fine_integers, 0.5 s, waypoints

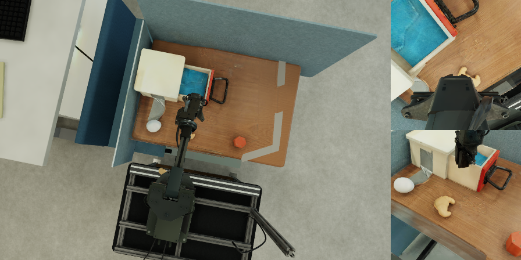R 306 3 121, -1 2 -100, -60 -80 -1, 11. Camera 188 -32 959, 7 2 -100, 22 -98 0
30613,298,12101,-29684,9867,158,1136

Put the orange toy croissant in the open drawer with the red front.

27877,1687,7924,-31476,553,237,5600
